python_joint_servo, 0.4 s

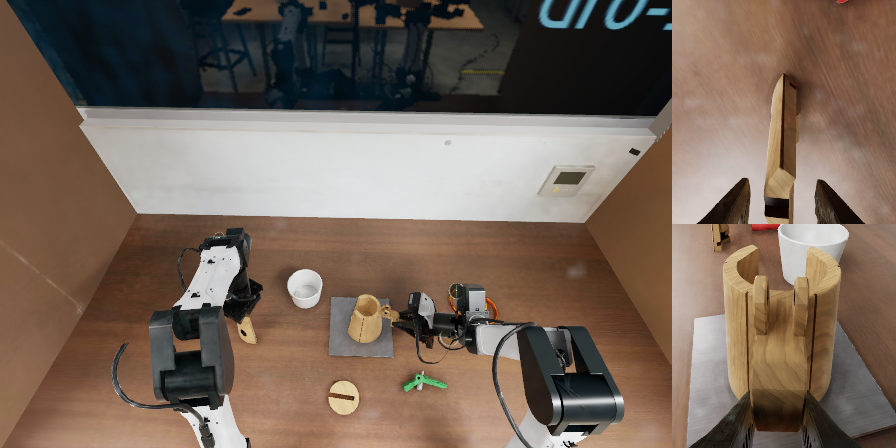R joints 3 105 41 14 -62 -47, 342 -82 89, 25 90 -36, 96 -27 0, 21. L joints 7 109 86 -72 -5 -56, 331 307 109, -9 6 -99, 88 -46 -11, 30. Camera -45 70 889, 66 1 -75, 3 -100 1
right.servo_j([0.046, 1.830, 0.716, 0.238, -1.088, -0.825])
right.gripper.move(0.021)
left.servo_j([0.127, 1.899, 1.500, -1.252, -0.082, -0.970])
left.gripper.move(0.030)

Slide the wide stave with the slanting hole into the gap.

right.gripper.move(0.016)
left.servo_j([0.134, 1.899, 1.471, -1.240, -0.072, -0.962])
